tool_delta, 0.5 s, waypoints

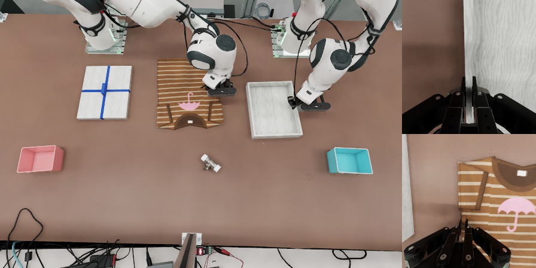R 87 914 515, 0 100 0, -100 0 -6, 12. L 461 905 442, 0 100 0, -100 0 -3, 9. Camera 933, 0 95 31, 100 0 0

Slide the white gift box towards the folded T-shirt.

R499500500500499499488 L500499500500500500491
